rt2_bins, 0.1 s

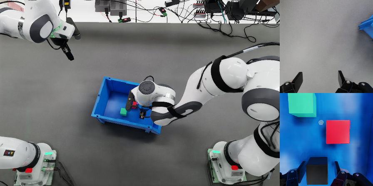R 252 -54 26, 0 1 -100, 98 -20 0, 59. L 507 353 254, 0 0 -100, -86 -50 0, 74. Camera -58 -3 1037, 39 -3 -92, -1 -100 3

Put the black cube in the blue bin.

0 128 128 148 128 128 128 78 128 128 128 128 128 128 44
